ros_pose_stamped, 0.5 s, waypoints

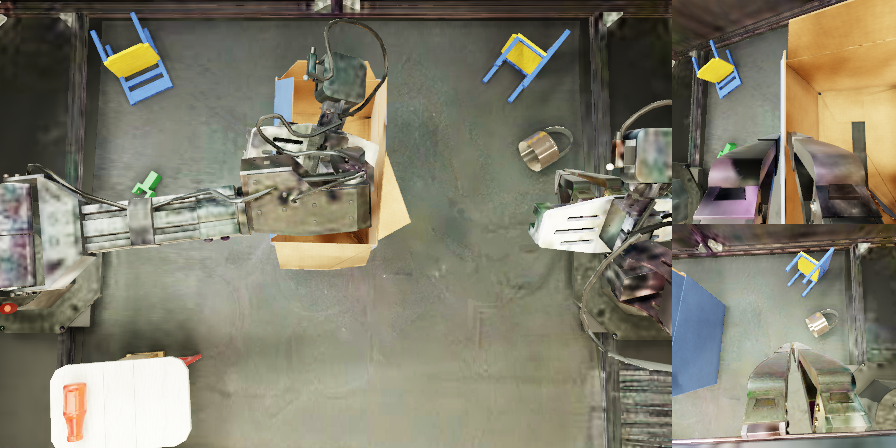R 107 -267 245, 66 12 -74, 8 -99 -9, 0. L 168 63 199, 52 37 -77, -1 -90 -44, 4. Camera -11 -10 848, 10 1 -99, 1 -100 -1
right_pose: {position: {x: 0.1071, y: -0.2667, z: 0.2449}, orientation: {x: -0.933, y: -0.021, z: -0.354, w: 0.055}}
right_gripper: {position: 0.0000}
left_pose: {position: {x: 0.1684, y: 0.0628, z: 0.1994}, orientation: {x: -0.938, y: 0.065, z: -0.262, w: 0.217}}
left_gripper: {position: 0.0041}

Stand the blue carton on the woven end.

right_pose: {position: {x: 0.1069, y: -0.2669, z: 0.2447}, orientation: {x: -0.933, y: -0.021, z: -0.354, w: 0.055}}
left_pose: {position: {x: 0.1696, y: 0.0685, z: 0.2004}, orientation: {x: -0.952, y: 0.047, z: -0.263, w: 0.150}}
left_gripper: {position: 0.0001}
